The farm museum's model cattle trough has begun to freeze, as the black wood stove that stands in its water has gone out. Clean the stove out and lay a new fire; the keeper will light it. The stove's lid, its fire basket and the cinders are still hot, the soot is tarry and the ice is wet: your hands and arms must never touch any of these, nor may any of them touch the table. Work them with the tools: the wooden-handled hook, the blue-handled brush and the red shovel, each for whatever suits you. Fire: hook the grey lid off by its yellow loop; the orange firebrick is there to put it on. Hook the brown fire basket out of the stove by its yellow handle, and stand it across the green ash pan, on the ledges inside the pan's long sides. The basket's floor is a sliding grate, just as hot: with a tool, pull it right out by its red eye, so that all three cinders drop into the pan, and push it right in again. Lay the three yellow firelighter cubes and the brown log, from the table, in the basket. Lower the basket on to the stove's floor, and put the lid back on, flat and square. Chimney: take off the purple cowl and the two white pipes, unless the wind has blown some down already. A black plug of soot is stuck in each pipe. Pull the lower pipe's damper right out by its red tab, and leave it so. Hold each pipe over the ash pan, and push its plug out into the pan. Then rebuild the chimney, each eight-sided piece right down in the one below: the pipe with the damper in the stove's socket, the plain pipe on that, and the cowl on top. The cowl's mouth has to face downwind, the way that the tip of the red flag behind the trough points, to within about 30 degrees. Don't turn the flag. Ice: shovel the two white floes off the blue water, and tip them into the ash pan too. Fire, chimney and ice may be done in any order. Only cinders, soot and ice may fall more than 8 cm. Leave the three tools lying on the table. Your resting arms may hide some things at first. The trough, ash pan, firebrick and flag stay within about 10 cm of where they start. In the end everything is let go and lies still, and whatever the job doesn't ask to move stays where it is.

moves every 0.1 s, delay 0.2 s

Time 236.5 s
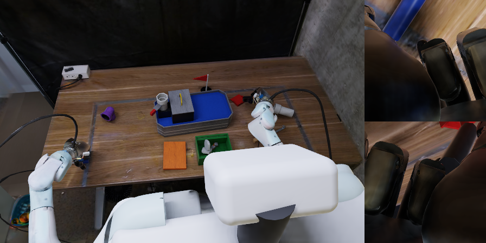C554 R583743464455564563419499442046e601707328 L389755381474597497487500599047e420685267

L497507501
L497506501
L498505501500500500481
L499504501500500500481
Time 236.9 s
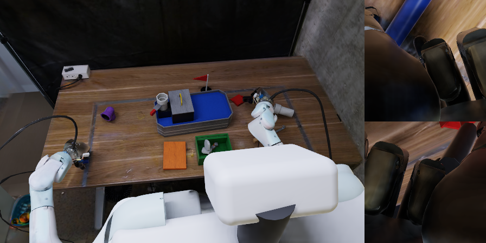C554 R583743464455564563419499442046e601707328 L388758382474597497487500599035e420686268

L499502501500500501474
L499500501500500501480
L500499501500500500488
L500499501500500500488
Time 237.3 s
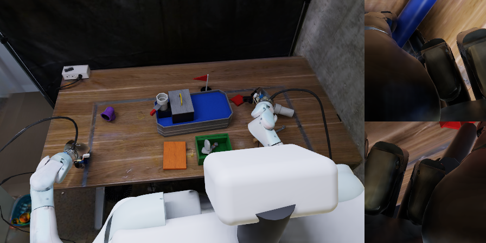C554 R583743464455564563419499442046e602707327 L388759382474596497487500599015e420686269

L500500501500500500488
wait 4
R503489495 L506486501502498493490
R506477490500499500500 L514472503504496485490
R494471490501493499500 L513466504505496484490
R480473490501487497500 L512466503505496484490
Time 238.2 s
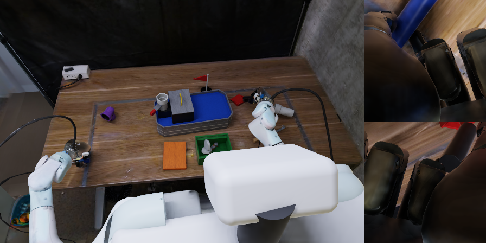C554 R583739462454564562419498441046e604706327 L392754383486599499485499599015e420686268

R472478491501485496532 L513467503504496484490
R471481492501485496532 L513468503504495484490
R482489496500491498514 L507481502503497491490
R482489497500491498500 L507482502503497491490
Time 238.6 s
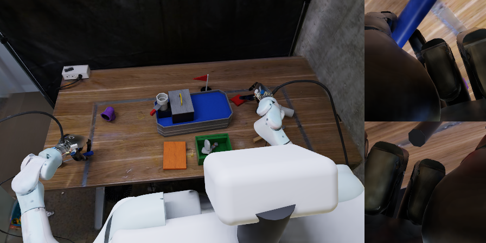C554 R573730458444565552433501426076e612704327 L399739384511599505478497598015e420686268

R474486495500487498500 L516474504504497485490
R481487497501490498500 L509481502503497491490
R482488498501491498500 L508482502503497491490
R474487495500487497500e506494507 L517474503504497485490
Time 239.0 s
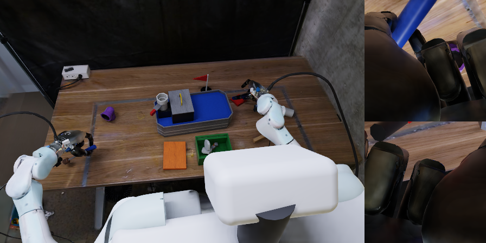C554 R566726456440566544443502418076e616701329 L403732385524596510475496597015e420686267

R480489497501491498500 L510482502503498491490
R481488499501491498500 L511483502503497491490
R473487496500487498500 L518475503504496485490
R481488498501491498500 L512483502502498490490
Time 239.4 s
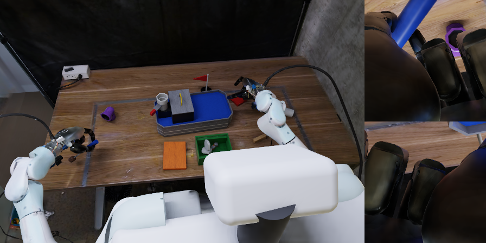C554 R557722454436568535455503411076e618699331 L409724387540590516470497595015e422688266

R482488499501491498500 L512484502502498491490
R473488496500487497500 L519476504504497486490
R480490499501491498500 L514483502503498490490
R481490500501492498500 L514484502503497490490
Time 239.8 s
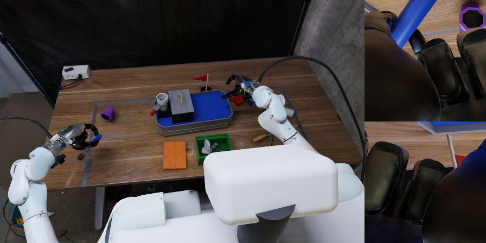C554 R547717452432570523472504404076e620696335 L417714388557579522466498594015e426691265

R473490497500488498500 L520476503504496486490
R479491498501491498500 L515483502503498491490e506502493
R481490500501491498500 L515483502503498490490e506502493
R473491497500487497500 L521479503504497485490
